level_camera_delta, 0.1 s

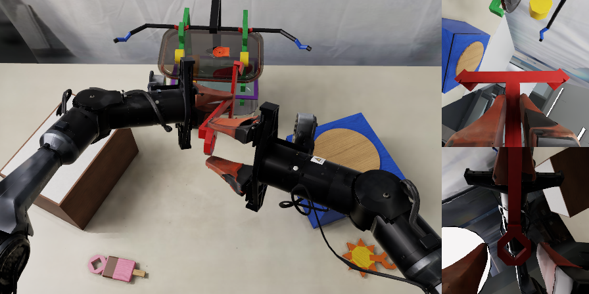R -3 475 282, -87 18 46, -7 88 -48, 59. L 7 547 411, 94 22 27, 7 -88 47, 16. Camera 849, 0 86 50, 100 0 0

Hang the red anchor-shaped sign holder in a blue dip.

R491501508501501500501 L500500500500500500485
